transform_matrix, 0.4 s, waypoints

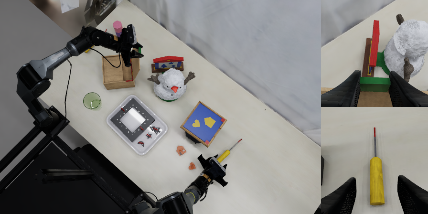R 383 -414 63, 81 -9 -58, -11 -99 -1, 50. L 480 156 254, 52 -46 -72, -66 -75 0, 34. Camera 170 -243 1273, 18 16 -97, 67 -74 0
right matrix: 0.572 -0.114 0.813 0.383 -0.070 -0.993 -0.090 -0.414 0.818 -0.006 -0.576 0.063; gripper: 0.050
left matrix: 0.541 -0.659 0.523 0.480 -0.476 -0.752 -0.456 0.156 0.694 -0.002 -0.720 0.254; gripper: 0.034

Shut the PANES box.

right matrix: 0.572 -0.114 0.812 0.383 -0.070 -0.993 -0.090 -0.414 0.817 -0.005 -0.577 0.063
left matrix: 0.561 -0.659 0.500 0.435 -0.492 -0.752 -0.438 0.195 0.665 0.000 -0.747 0.258; gripper: 0.028
